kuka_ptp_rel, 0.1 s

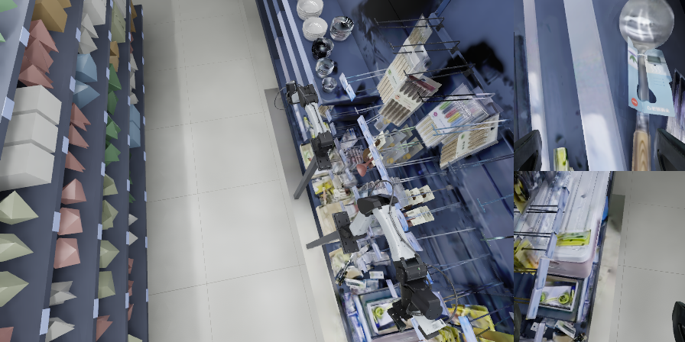R joints -88 72 75 -42 -6 -5, 29 -597 562, 12 -76 -64, -99 -16 0, 98. L joints 95 176 112 23 35 -16, 49 836 75, 53 65 -54, 80 -17 58, 74. Camera -482 -313 1570, 7 36 -93, 98 -18 0

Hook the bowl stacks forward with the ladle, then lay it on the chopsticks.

END
